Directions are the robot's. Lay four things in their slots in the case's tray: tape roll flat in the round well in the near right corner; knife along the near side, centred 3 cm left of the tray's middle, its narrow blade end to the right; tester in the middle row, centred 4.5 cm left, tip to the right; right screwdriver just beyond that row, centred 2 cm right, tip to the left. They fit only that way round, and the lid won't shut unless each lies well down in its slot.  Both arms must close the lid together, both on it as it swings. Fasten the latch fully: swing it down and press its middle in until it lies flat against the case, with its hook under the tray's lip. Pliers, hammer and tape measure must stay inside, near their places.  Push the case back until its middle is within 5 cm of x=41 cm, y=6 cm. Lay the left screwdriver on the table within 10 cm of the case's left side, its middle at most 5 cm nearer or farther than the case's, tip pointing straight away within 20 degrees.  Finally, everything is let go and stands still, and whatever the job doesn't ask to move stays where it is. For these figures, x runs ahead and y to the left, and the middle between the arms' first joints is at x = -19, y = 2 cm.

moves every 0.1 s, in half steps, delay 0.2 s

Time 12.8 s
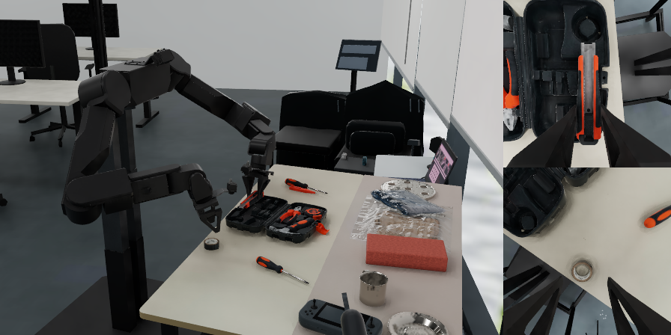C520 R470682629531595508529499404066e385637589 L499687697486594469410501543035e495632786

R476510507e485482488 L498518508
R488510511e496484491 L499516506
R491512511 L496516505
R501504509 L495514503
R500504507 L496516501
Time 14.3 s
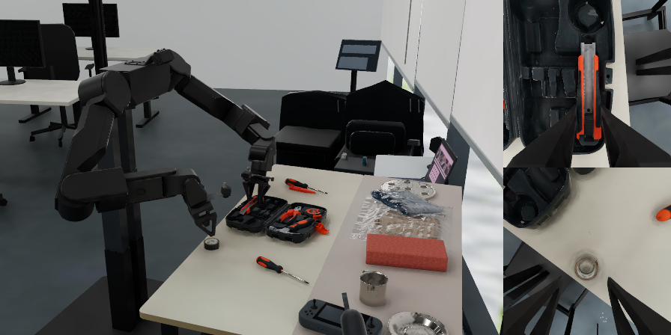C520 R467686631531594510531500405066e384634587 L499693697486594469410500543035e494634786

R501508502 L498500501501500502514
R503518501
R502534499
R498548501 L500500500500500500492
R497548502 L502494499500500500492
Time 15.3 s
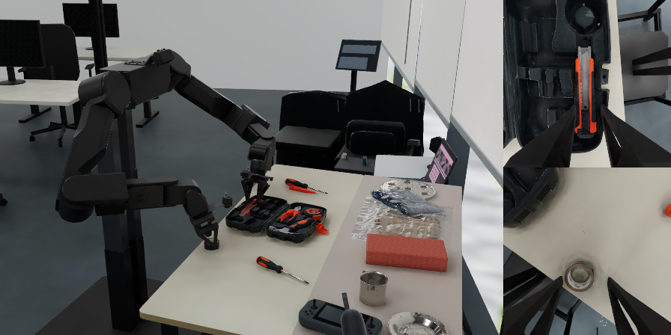C520 R468694628533594509530499405066e384636588 L498691697483594470410497543038e494634786

R494514513 L534442518499484496500
R494514513 L544454523500474493500
R495510511 L550470532498466494500
R498504504 L553480539498462497500
L553490544501460497500e491480544
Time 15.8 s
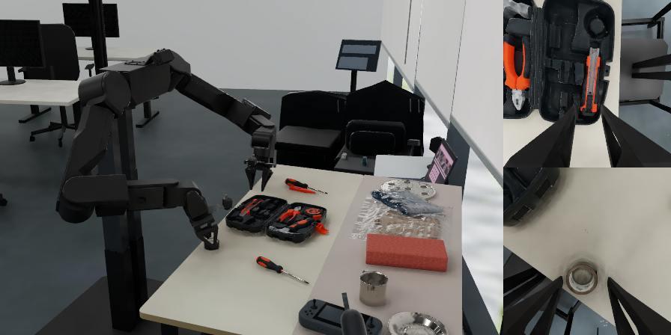C520 R467695630532594510530500405066e384637588 L503681700489595470405498530038e495629791

L547498546502460499500e490480540
L544496545502464499495
L544494541502462499495
L547494541502460499500
L547494541500462500500
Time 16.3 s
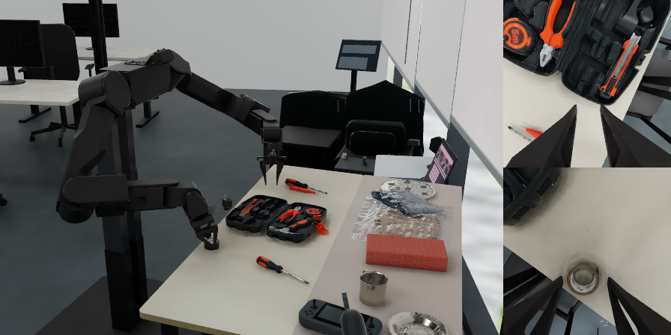C520 R467696630532594510531500405066e384637589 L517680711502595470400499491032e492626800

L550492543500460500500
L552494545502458499500
L551496548502460499500
L552498549502460499500e497486517
L556500552503458501495e498484516
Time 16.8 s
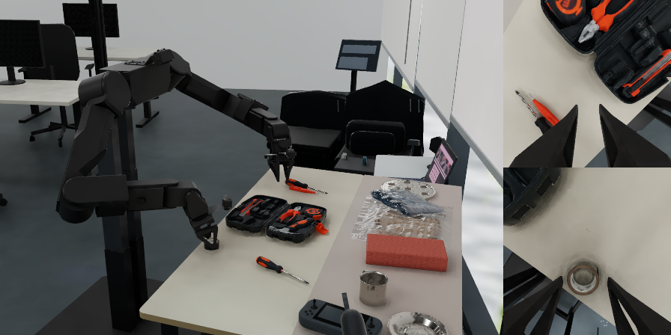C520 R467696630532594510531500405066e384637589 L527680719511596473408499461032e490626804

L556498552503458501500
L559492545502458499500
L559490545502460499500
L558492543500460500500
L552492538500464500500
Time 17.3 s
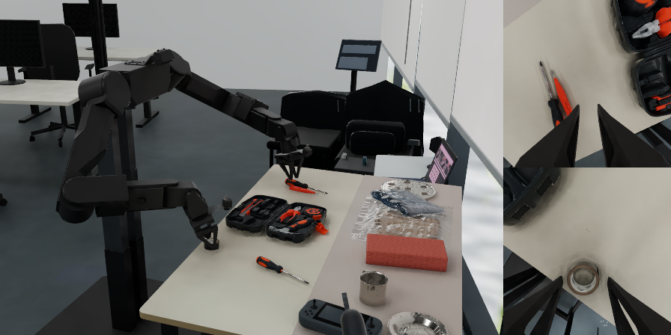C520 R467696630532594510531500405066e384637589 L539682731518597482430499428027e489625806

L535492524499476498500
L527498511499484498500e509488496
L524504508499486498500e510490493
L525504512501488497500
L519506507499492498500
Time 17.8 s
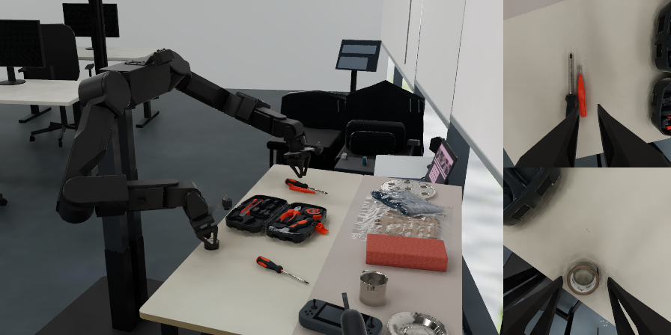C520 R467696630532594510531500405066e384637589 L546683738520597487447500415027e489625806

L512508499
L507510496
L506510498
L503508501
L501510502
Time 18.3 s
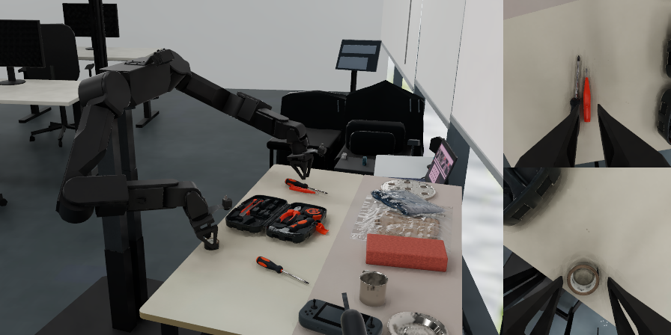C520 R467696630532594510531500405066e384637589 L548685739522597487450500414027e490625805

L500512500
L500510500
L499508498
L499504498
L499504498
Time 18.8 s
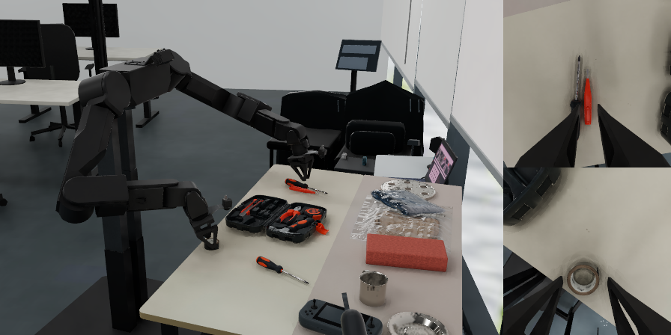C520 R467696630532594510531500405066e384637589 L549687739522597487450500413027e490625804

hold
hold
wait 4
R500500500500500500466
R500500500500500500466
R500500500500500500479
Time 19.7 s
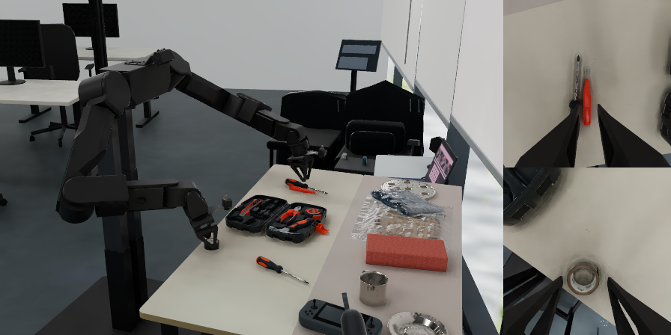C520 R467696630532594510531500405059e384637589 L548687739522597487450500413027e490626804

R500500500500500500487
R500490500500500500487
R500482500500500500487
R503458501
R503438501
R516422516500496493490
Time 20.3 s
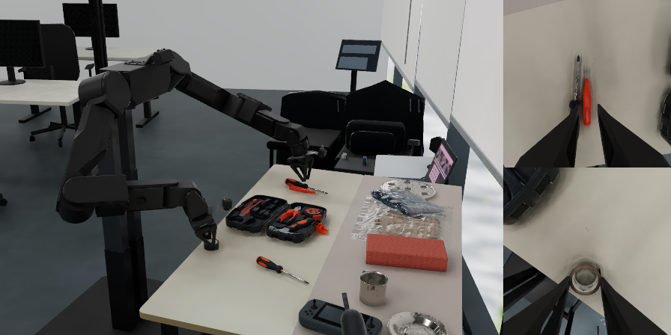C520 R466695630529595510530501404046e385637588 L548687739522597487450500413027e490626804

R524416522499498491490
R533436546500498493490
R537454567500496493490
R534468573503494493490
R529476572504494495490e562510514
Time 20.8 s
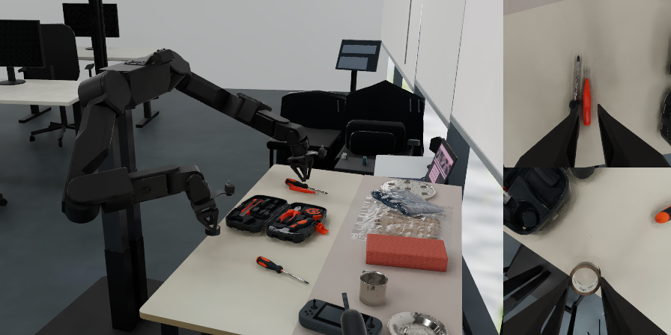C520 R470683636530595508528499404046e390637589 L548687739522597487450500413027e490626804

R531480566e569502514
R536478577499492496490
R522482558502492496490
R523486552502496496490
R525488546e562492514
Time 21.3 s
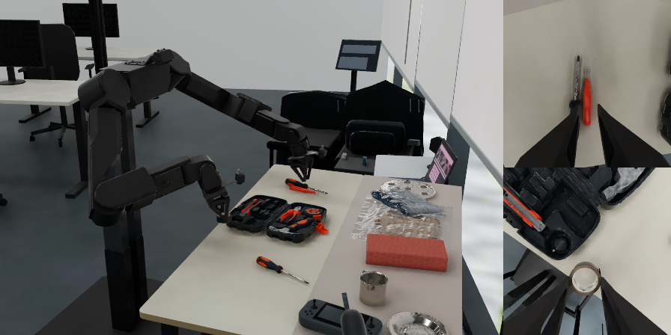C520 R477682651530595510530501405046e404642595 L548687739522597487450500413027e490626804

R532486563e574488518
R522488541498494497490
R515500523
R513508520e535486506
R517508522e541482504
